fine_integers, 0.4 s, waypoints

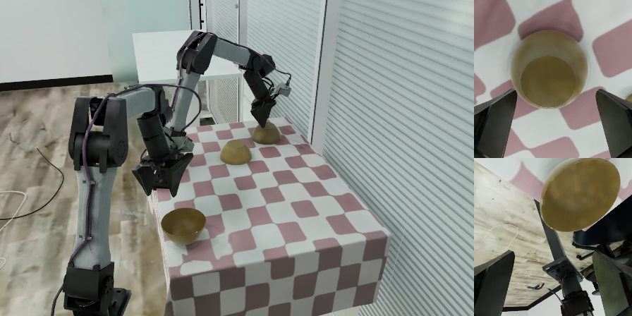R 62 26 132, 25 -12 -96, 88 -39 28, 86. L 319 600 86, 50 -8 -86, -14 -99 1, 87. Camera 336 -804 725, -8 86 -50, 100 9 0
6168,2581,13248,24298,15702,2200,8582,31919,59995,8619,29774,-1988,8163,8651

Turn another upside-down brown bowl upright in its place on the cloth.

6169,2611,13022,24276,15696,2178,8674,32239,60696,7000,29812,-1902,8240,8666
